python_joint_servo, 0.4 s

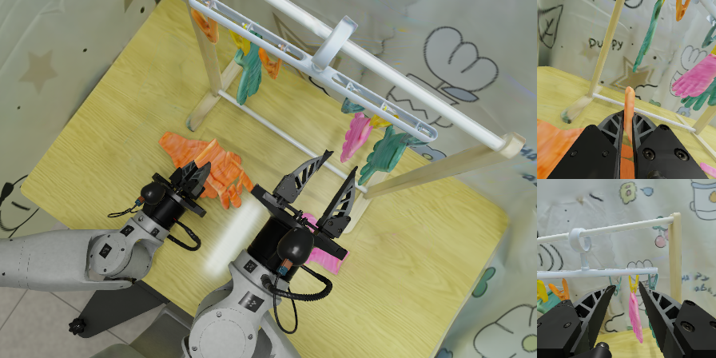R joints -64 -56 34 -129 45 13 -73, 485 -78 345, 100 -4 -2, -4 -99 -15, 43. L joints 95 -47 -35 -107 -43 -35 44, 405 135 94, 99 -6 -13, 0 -92 38, 7. Camera 373 -38 800, 9 6 -99, 56 -83 0
right.servo_j([-1.125, -0.977, 0.588, -2.253, 0.793, 0.225, -1.267])
right.gripper.move(0.043)
left.servo_j([1.666, -0.816, -0.602, -1.875, -0.752, -0.603, 0.765])
left.gripper.move(0.007)

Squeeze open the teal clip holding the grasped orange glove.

right.servo_j([-1.196, -0.987, 0.597, -2.239, 0.689, 0.184, -1.229])
right.gripper.move(0.044)
left.servo_j([1.731, -0.740, -0.658, -1.786, -0.910, -0.728, 0.597])
left.gripper.move(0.000)
